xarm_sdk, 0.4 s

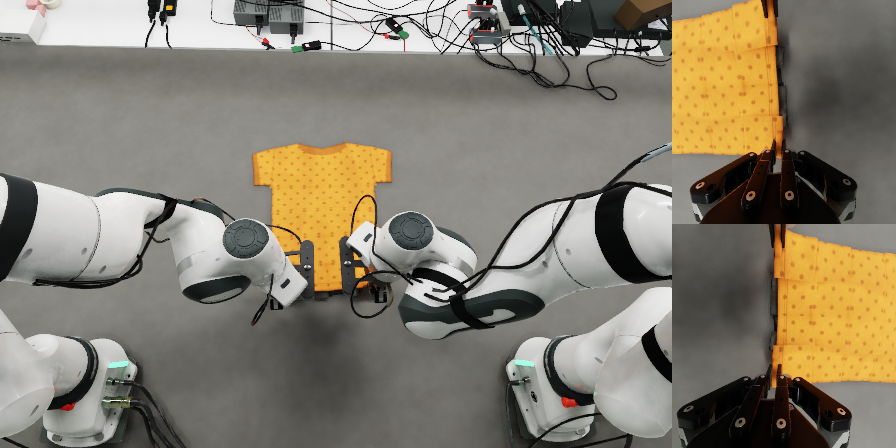R 196 -109 73, 1 8 -100, 100 8 2, 11. L 181 103 69, 0 -8 -100, -100 -4 0, 12. Camera -49 4 1023, 39 -3 -92, -1 -100 3
right.set_servo_cartesian([196.2, -109.2, 73.3, 178.9, -4.5, 94.4])
right.set_gripper_position(108)
left.set_servo_cartesian([180.9, 103.3, 68.7, 179.8, -4.4, -87.5])
left.set_gripper_position(110)

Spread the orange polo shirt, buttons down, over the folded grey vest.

right.set_servo_cartesian([181.6, -111.6, 50.9, 179.9, -5.1, 93.7])
right.set_gripper_position(2)
left.set_servo_cartesian([168.7, 106.3, 48.1, 179.9, -5.2, -86.8])
left.set_gripper_position(3)
